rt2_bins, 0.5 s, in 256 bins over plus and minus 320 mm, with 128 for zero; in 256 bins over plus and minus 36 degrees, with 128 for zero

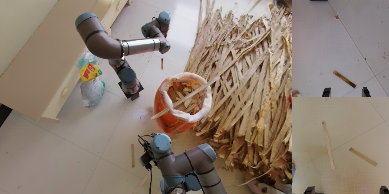R -150 -139 583, -25 -19 -95, -9 98 -17, 87. L 364 515 421, -1 0 -100, 0 100 0, 46. Camera -113 -28 1490, 14 22 -97, 85 -53 0

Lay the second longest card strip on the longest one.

0 104 149 93 129 112 139 1 128 128 128 128 128 128 120
